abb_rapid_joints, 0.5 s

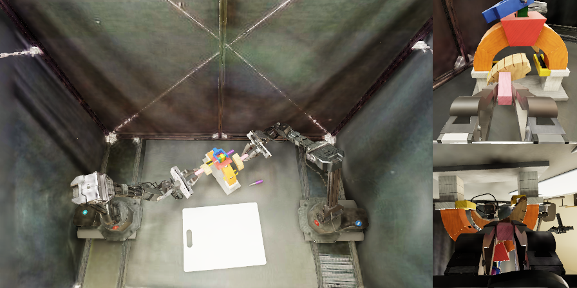R joints -65 30 8 68 85 -126, 273 -114 111, -55 76 -35, -82 -57 5, 16. L joints 18 1 60 -25 -44 -166, 193 101 112, 56 -76 -34, -81 -58 -4, 16. Camera -210 14 1247, 44 1 -90, 1 -100 0
T_ROB_R: MoveAbsJ [-64.7,30.1,8.5,67.8,84.6,-126.1], vmax, fine, tool0;
T_ROB_R: g_MoveTo 15.9;
T_ROB_L: MoveAbsJ [18.0,1.3,59.8,-24.8,-43.8,-165.5], vmax, fine, tool0;
T_ROB_L: g_MoveTo 15.8;

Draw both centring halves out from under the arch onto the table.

T_ROB_R: MoveAbsJ [-64.3,28.5,7.8,65.0,83.6,-124.9], vmax, fine, tool0;
T_ROB_R: g_MoveTo 0.0;
T_ROB_L: MoveAbsJ [19.8,-1.5,59.4,-21.6,-37.3,-164.4], vmax, fine, tool0;
T_ROB_L: g_MoveTo 0.0;
